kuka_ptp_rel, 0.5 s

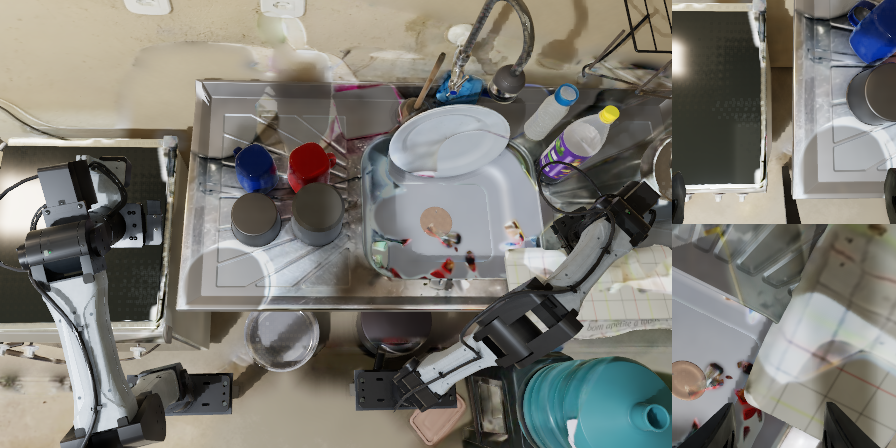R joints -49 113 101 -66 0 15, 277 -553 135, 15 -15 -98, -90 -44 -6, 44. L joints 13 77 97 -83 7 10, 279 270 303, 47 -2 -88, 0 -100 2, 98. Camera 0 -4 1148, 30 -7 -95, -2 -100 7

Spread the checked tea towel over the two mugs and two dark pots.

R: PTP_REL {A1 -2.66, A2 14.12, A3 13.55, A4 -3.56, A5 1.61, A6 9.40}
R: GRIP(39.0)
